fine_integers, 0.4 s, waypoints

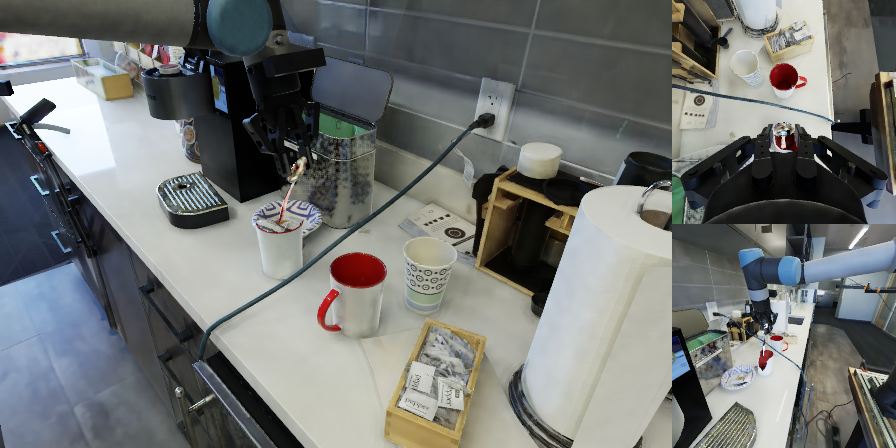R 624 -15 238, 0 -36 -93, -100 0 0, 34. Camera 227 -560 545, 56 63 -53, 75 -66 1
62422,-1494,23826,20177,-20239,3678,3396

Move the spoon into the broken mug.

62252,-920,15734,19963,-20369,3702,41
